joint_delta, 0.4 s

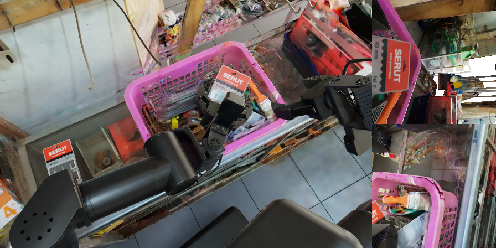R joints -88 -118 70 -148 40 -50 52, 300 -362 207, 58 -6 -81, 0 100 -8, 103. L joints 92 169 73 -107 82 6 43, 419 -276 171, 56 -77 -32, -83 -53 -17, 103. Camera 179 48 840, 30 -21 -93, -58 -82 0

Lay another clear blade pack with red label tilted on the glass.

L500499502500502501493469
